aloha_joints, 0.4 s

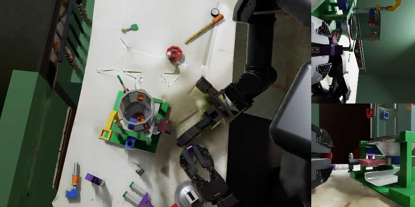R joints 132 -135 -51 -111 -145 -42 52, 276 -8 63, 62 79 -2, 0 -2 -100, 11. L joints -12 49 -89 -93 12 -47 34, 243 14 79, 70 -71 1, -71 -70 1, 20. Camera 304 198 1105, 8 -29 -96, -97 -26 0
[-0.209, 0.857, -1.547, -1.617, 0.206, -0.814, 0.594, 0.24, 2.302, -2.353, -0.896, -1.933, -2.535, -0.736, 0.908, 0.13]

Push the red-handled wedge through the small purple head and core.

[-0.211, 0.854, -1.542, -1.616, 0.209, -0.813, 0.600, 0.07, 2.319, -2.371, -0.886, -1.943, -2.524, -0.748, 0.907, 0.00]
